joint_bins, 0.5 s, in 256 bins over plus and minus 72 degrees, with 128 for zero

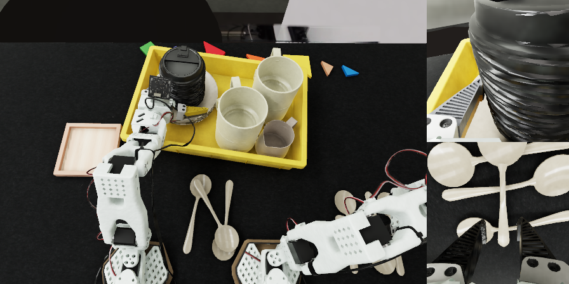R joints 71 13 -4 80 -119, 59 -322 63, 1 0 -100, -97 23 -1, 21. L joints -2 32 20 -37 -97, 347 79 65, 97 -7 -25, -12 -98 -18, 106. Camera -14 -1 559, 42 -3 -91, -1 -100 3

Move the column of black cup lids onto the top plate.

129 132 143 110 130 50 125 100 143 143 128 245
